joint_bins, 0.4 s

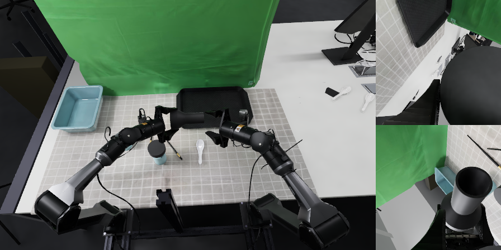R joints 22 58 -55 38 35 71, 264 -104 326, 63 64 -44, -58 0 -82, 76. L joints -34 73 -59 -52 21 -59, 308 31 296, 58 -71 -40, 57 0 82, 80. Camera -146 -21 950, 55 0 -84, -4 -100 -2

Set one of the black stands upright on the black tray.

139 150 127 136 104 117 193 128 128 128 128 128 128 100
